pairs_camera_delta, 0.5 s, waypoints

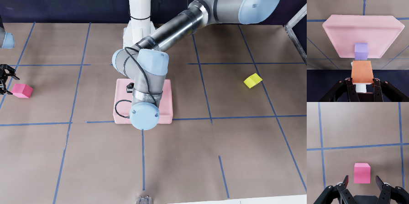R -749 -83 800, -6 42 91, 1 -91 42, 88. L -39 -84 658, -5 -39 92, -100 1 -5, 54. Camera 807, 5 -42 -91

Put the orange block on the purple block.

R: position x=-1 y=+5 z=+13 rotation rx=-0.2 ry=+0.6 rz=+0.7 grip=-1 | L: position x=-2 y=+10 z=+20 rotation rx=-0.1 ry=+0.0 rz=+0.0 grip=-41
